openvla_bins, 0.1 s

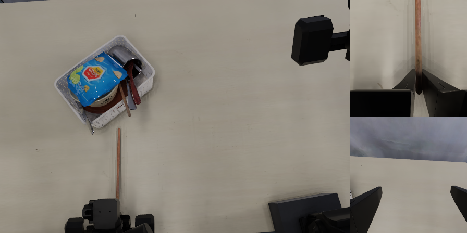R 250 -155 475, -14 -56 82, 98 -17 5, 86. L -138 238 705, -1 -13 99, 100 -4 1, 5. Camera 769, 0 -26 -96

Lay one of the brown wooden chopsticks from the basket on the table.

128 128 128 128 128 128 255 128 128 128 128 128 128 0
